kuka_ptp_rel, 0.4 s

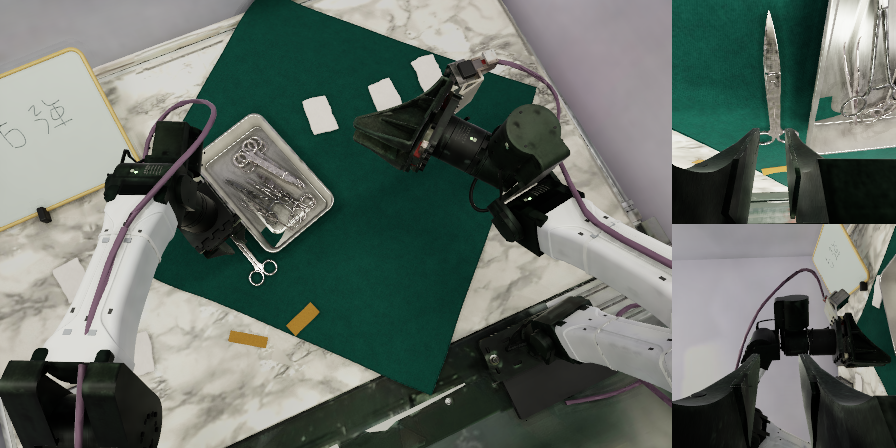R joints 8 77 33 43 -29 90, 366 -140 248, 80 60 -2, -2 -1 -100, 34. L joints -26 125 100 -62 5 -41, 351 100 47, 1 -10 -100, 27 -96 9, 24. Camera 155 -2 774, 21 -9 -97, -40 -91 0

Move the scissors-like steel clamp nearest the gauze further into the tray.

R: GRIP(34.4)
L: PTP_REL {A1 -0.23, A2 0.38, A3 -2.86, A4 3.22, A5 -0.01, A6 -0.25}
L: GRIP(24.5)
